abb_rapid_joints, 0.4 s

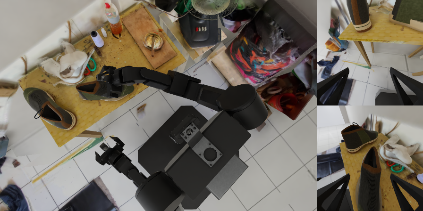R joints -32 1 31 -91 -24 17 61, 611 79 151, 52 65 -55, 80 -60 4, 99. L joints -24 -10 6 119 3 2 -39, 423 289 21, 83 12 -54, 5 -99 -14, 99. Torso joints 80. Base. Camera 242 77 1106, 11 -12 -99, -72 -70 0
T_ROB_R: MoveAbsJ [-31.7,1.0,30.6,-90.6,-24.5,17.2,61.0], vmax, fine, tool0;
T_ROB_R: g_MoveTo 99.1;
T_ROB_L: MoveAbsJ [-24.2,-10.1,6.2,118.8,3.3,1.9,-38.9], vmax, fine, tool0;
T_ROB_L: g_MoveTo 99.4;
Set_torso [80.0];
Set_base [0.0,0.0,0.0];

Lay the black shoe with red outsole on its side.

T_ROB_R: MoveAbsJ [-36.1,-0.4,33.1,-79.1,-26.5,19.7,58.7], vmax, fine, tool0;
Set_base [-0.1,-0.1,0.0];
